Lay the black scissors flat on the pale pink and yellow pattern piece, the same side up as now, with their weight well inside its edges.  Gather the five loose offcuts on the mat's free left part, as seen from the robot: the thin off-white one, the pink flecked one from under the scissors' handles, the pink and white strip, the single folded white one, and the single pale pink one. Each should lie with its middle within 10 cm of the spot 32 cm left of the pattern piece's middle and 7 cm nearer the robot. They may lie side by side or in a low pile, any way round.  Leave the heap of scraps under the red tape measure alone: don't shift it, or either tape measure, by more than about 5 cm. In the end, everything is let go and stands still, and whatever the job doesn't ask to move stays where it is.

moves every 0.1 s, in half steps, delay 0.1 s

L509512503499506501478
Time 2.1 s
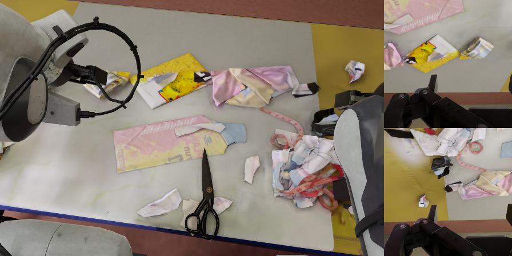C559 R590644346507588546401500515089e554600200 L443645364507588546401500514089e435601215

L517526508497512503478
L533546515494522506478
L547562523492530509494
L556572529492536509500
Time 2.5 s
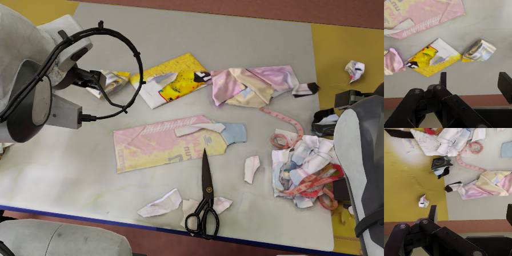C559 R590644346507588546401500515089e554600200 L445649364507589544402498519067e434600216

L559576532490538510500
L557576533490538510500
L554576533490538510500
L553576534492538511500
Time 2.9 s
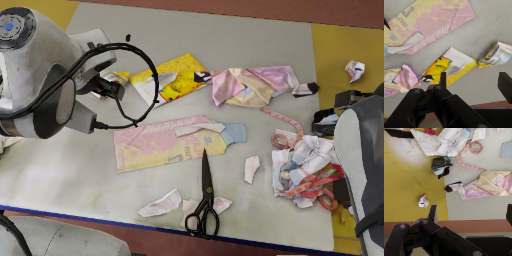C559 R590644346507588546401500515089e554600200 L453660367510592538407495536067e430593224

L551576533492540511500
L553576532492540511500
L553576532490540510500
L551576533490538510500
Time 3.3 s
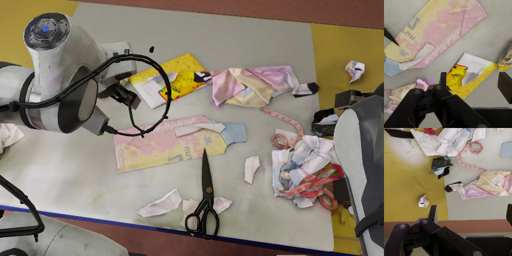C559 R590644346507588546401500515089e554600200 L462673371512595530417493555067e428584238

L552574536492538511500
L552572539492538511500
L552572539492538511500
L553572540490538513500
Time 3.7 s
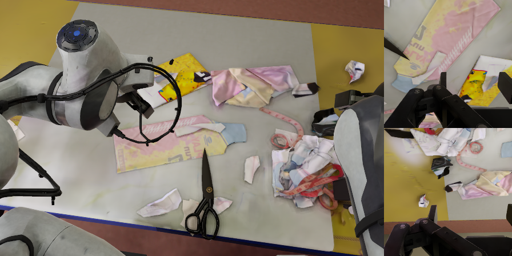C559 R590644346507588546401500515089e554600200 L469683373512596525427492567067e429579251

L552574542490538513500
L554574542492538511500
L554576542490538510500
L556576540490538510500
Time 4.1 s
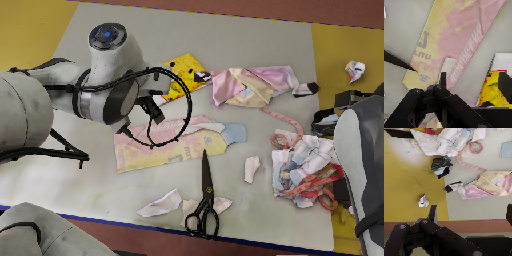C559 R590644346507588546401500515089e554600200 L476694376510598518441491580067e434574268

L556576540489536509500
L557576541489536509500
L557578541492536509500
L557578541492536509500
